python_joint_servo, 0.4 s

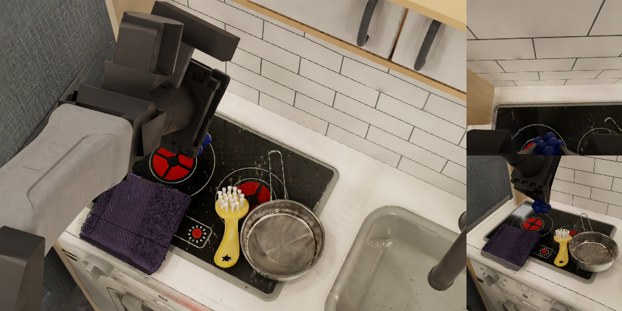R joints 12 102 65 -13 10 11, 426 67 68, 66 -4 -75, -5 -100 1, 25. Camera 84 -177 828, 40 21 -89, 48 -88 0
arm.servo_j([0.205, 1.782, 1.138, -0.225, 0.174, 0.188])
arm.gripper.move(0.025)

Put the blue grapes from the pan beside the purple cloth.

arm.servo_j([0.203, 1.834, 1.121, -0.155, 0.167, 0.179])
arm.gripper.move(0.000)
